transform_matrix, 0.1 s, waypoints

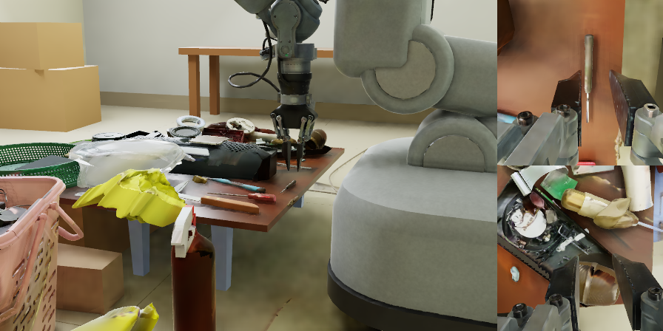R 261 -315 130, 0 -1 -100, -1 -100 1, 25. L 155 9 44, -1 0 -100, -100 3 1, 19. Camera -143 1069 318, 34 -91 -24, -94 -35 0
right matrix: 1.000 -0.010 0.000 0.261 -0.010 -1.000 -0.008 -0.315 0.000 0.008 -1.000 0.130; gripper: 0.025
left matrix: -0.033 -0.999 -0.011 0.155 -0.999 0.033 -0.003 0.009 0.003 0.011 -1.000 0.044; gripper: 0.019

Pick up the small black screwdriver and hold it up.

right matrix: 1.000 -0.007 0.001 0.261 -0.007 -1.000 -0.005 -0.315 0.001 0.005 -1.000 0.130; gripper: 0.026
left matrix: -0.038 -0.999 -0.004 0.159 -0.999 0.038 -0.001 0.008 0.001 0.004 -1.000 0.042
